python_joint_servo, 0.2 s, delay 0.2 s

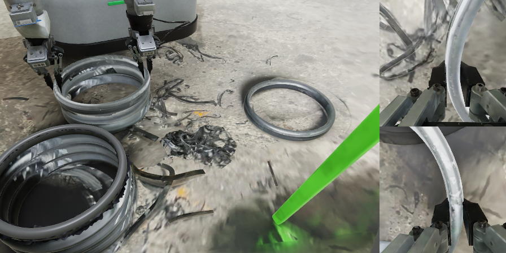R joints -67 34 -14 105 101 -35 51, 236 -290 84, 5 0 -100, -9 -100 0, 14. L joints 28 -74 58 -87 -121 17 -76, 262 -42 83, 0 0 -100, -10 -100 0, 14. Camera 946 -231 530, -65 32 -68, 43 90 2
right.servo_j([-1.170, 0.596, -0.242, 1.824, 1.755, -0.603, 0.886])
right.gripper.move(0.014)
left.servo_j([0.487, -1.299, 1.008, -1.523, -2.119, 0.303, -1.319])
left.gripper.move(0.014)

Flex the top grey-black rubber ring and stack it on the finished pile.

right.servo_j([-1.152, 0.496, -0.262, 1.907, 1.838, -0.568, 0.911])
right.gripper.move(0.000)
left.servo_j([0.440, -1.257, 1.017, -1.618, -2.185, 0.279, -1.378])
left.gripper.move(0.000)
